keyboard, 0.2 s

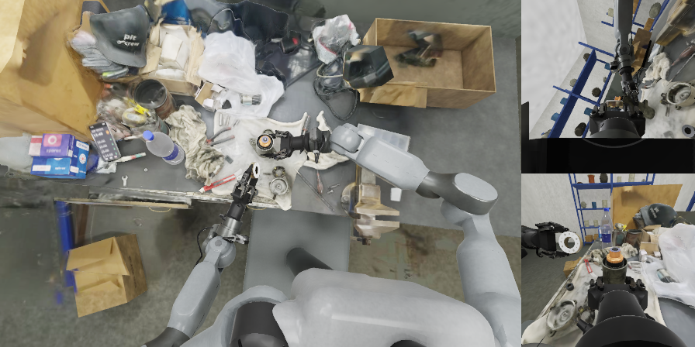R 11 981 267, -87 49 4, 5 0 100, 63. L -19 881 162, 39 -3 92, 36 93 -12, 51. Camera 1065, 0 99 17, 100 0 0

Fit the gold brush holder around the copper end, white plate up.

R> x7 L> d4 r12 w19 k3 e2 l19 x41
